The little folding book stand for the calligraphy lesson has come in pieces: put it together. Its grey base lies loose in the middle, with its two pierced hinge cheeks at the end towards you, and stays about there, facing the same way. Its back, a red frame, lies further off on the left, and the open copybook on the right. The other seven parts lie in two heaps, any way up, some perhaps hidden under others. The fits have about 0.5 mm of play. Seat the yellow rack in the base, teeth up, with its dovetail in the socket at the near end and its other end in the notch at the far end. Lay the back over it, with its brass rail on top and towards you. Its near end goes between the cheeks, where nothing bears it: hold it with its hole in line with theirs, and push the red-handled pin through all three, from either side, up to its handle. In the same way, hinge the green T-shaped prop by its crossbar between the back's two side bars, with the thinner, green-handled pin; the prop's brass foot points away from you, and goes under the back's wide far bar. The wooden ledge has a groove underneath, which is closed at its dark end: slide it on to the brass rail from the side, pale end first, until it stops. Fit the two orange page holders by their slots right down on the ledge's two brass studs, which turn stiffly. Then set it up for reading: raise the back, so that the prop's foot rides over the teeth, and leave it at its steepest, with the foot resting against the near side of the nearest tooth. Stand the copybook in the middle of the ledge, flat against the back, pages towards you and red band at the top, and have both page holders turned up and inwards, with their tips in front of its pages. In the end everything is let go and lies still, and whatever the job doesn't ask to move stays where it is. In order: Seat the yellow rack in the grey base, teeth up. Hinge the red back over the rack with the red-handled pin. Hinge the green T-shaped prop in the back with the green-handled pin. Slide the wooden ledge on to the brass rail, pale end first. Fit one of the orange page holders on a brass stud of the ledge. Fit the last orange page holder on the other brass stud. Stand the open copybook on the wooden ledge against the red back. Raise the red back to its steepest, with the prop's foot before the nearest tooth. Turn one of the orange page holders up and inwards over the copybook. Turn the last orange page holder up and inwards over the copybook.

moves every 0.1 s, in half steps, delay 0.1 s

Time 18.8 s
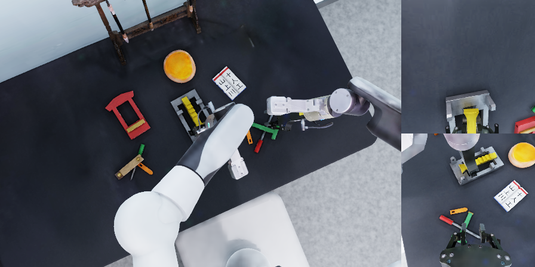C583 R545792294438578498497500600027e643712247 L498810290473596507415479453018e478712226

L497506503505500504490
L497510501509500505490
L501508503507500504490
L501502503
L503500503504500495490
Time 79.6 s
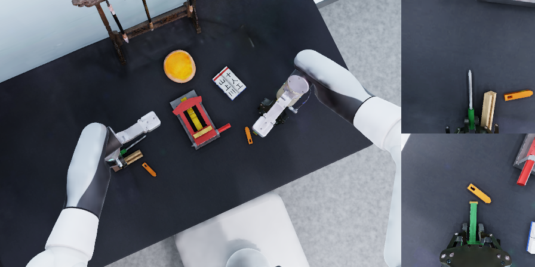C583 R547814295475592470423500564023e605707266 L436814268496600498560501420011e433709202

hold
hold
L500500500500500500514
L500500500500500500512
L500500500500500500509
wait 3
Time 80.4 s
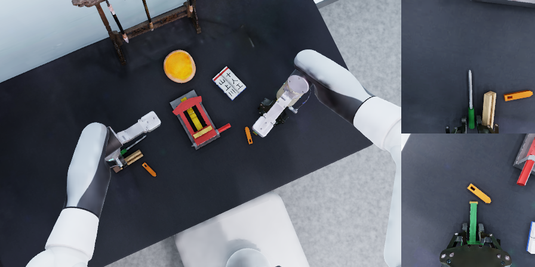C583 R547814295475592470423500564023e605707266 L436814268496600498560501420021e433708202

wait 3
L500466500
L500434500
L491432501511500487500
L485452495519500477500
L473474486522498474500
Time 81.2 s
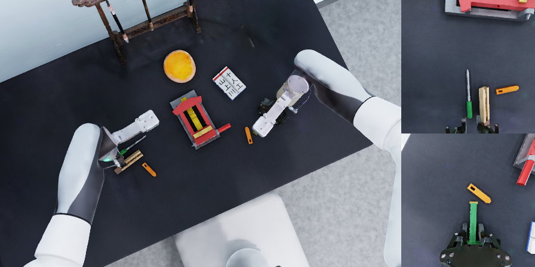C583 R547814295475592470423500564023e605707266 L437804268503600502559500419021e429704197

L480486489522498472500
L480496485521498471500
L481498483521498471500
L479496482521498471500
L477498481520496473500
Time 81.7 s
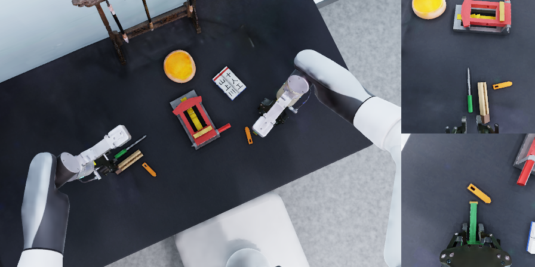C583 R547814295475592470423500564023e605707266 L434801266529593522559501419021e421705181

L483500488510496484500
L487502489509498486500
L494496494515502482500
L484502486512498483500
L484500486510498482500
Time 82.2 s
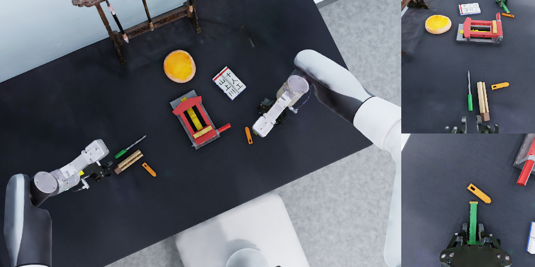C583 R547814295475592470423500564023e605707266 L431800264544583534560501420021e419709174

L487498487513500481500
L483500488512498483500
L489504490505498491500
L494504494
hold
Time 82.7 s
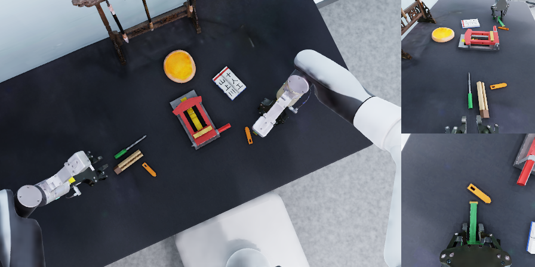C583 R547814295475592470423500564023e605707266 L428800262554574541560501420021e419712172

hold
L516520510
L527538520
L535540521
L526534515
L519528513
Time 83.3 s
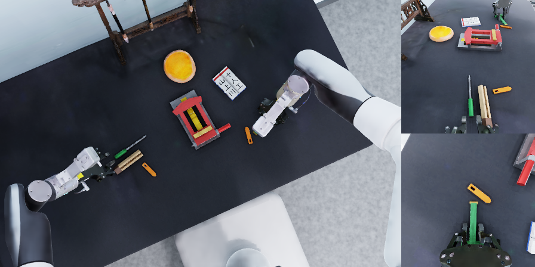C583 R547814295475592470423500564023e605707266 L433805265554574541560501420021e420715176

L518524510
L514518507
L511514506
L509512505
L509512505
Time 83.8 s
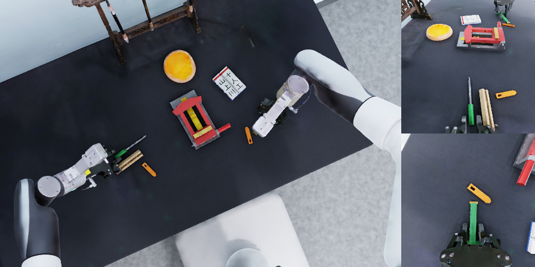C583 R547814295475592470423500564023e605707266 L436810268554574541560501420021e422718179

L509514505
L511514506
L509510505
L506506502
hold
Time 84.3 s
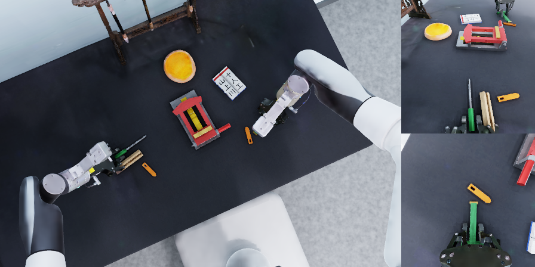C583 R547814295475592470423500564023e605707266 L438812269554574541560501420021e423719180

hold
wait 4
R500500500500500500477 L501502498500500500479
R500500500500500500477 L501502498500500500479
R500500500500500500485 L499502497498500499489
R500500500500500500490 L498500499498500499491
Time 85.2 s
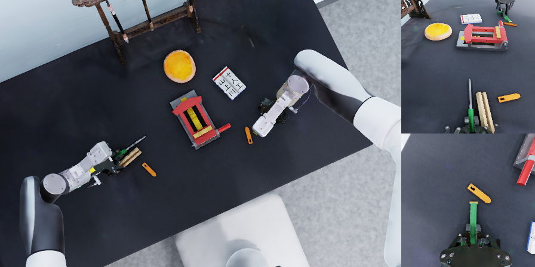C583 R547814295475592470423500564011e605707266 L438812269554574541560501420010e423719181

R500500500500500500490 L498500499500500500491
R500500500500500500490 L498500499500500500491
hold
hold
R497468501 L502468501
R496436501 L504434501
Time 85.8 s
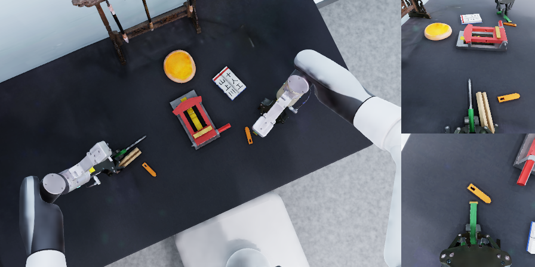C583 R548813295476592469423501564011e605706266 L438812269554574540560500420010e423719180

R472430503507508498490 L530432512504504499491
R451444500510516495490 L554454521505508498491
R449458495510512497490 L561472519505510498491
R444466496510514497490 L561482521505510498491
R437474493510518495490 L569488522505510498491
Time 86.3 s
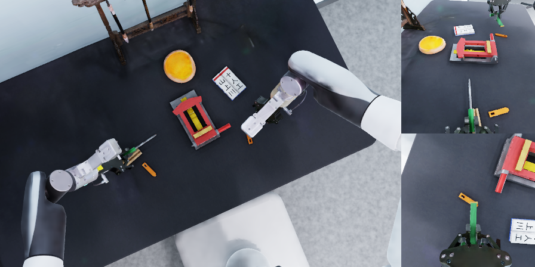C583 R540801295477594477430500571011e607698266 L448803270556573538556500417010e421714178

R431474491511516493490e478492503 L577492522503510497491
R429474490513516494490e472494503 L571504522503508497491
R425476489513520494490 L565516527505506498491e517526525
R434480488510516495490 L556520521503506497491e517528523
R460484493498544495490 L532508513
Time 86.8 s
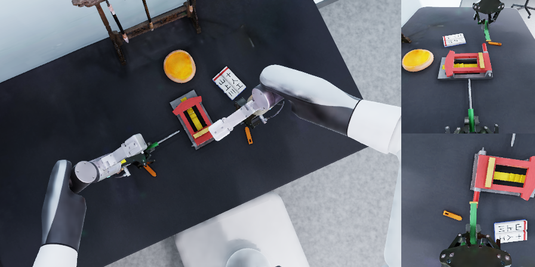C583 R525796294480598491444496583011e601695266 L464806274560572536551501414010e424717183

R487494495485576495490 L510496508
R497500497481586493490 L500492506
R500504500481586493490 L500492506
R499502497483588494490 L500492506
R499504496481588493490 L500492506
